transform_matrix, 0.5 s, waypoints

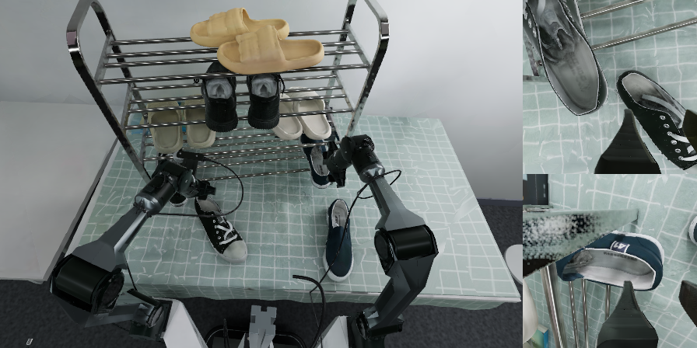R 424 -202 178, 32 8 -94, -92 -22 -33, 48. L 317 210 180, 37 0 -93, -9 -99 -3, 50. Camera -113 10 907, 57 1 -82, 5 -100 3
right matrix: 0.229 -0.920 0.320 0.424 -0.973 -0.215 0.078 -0.202 -0.003 -0.329 -0.944 0.178; gripper: 0.048
left matrix: 0.926 -0.094 0.365 0.317 -0.100 -0.995 -0.002 0.210 0.363 -0.035 -0.931 0.180; gripper: 0.050

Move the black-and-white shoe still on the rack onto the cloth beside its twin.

right matrix: 0.233 -0.917 0.323 0.426 -0.973 -0.219 0.078 -0.199 -0.001 -0.333 -0.943 0.175
left matrix: 0.885 0.312 0.345 0.310 0.322 -0.946 0.032 0.222 0.336 0.083 -0.938 0.179
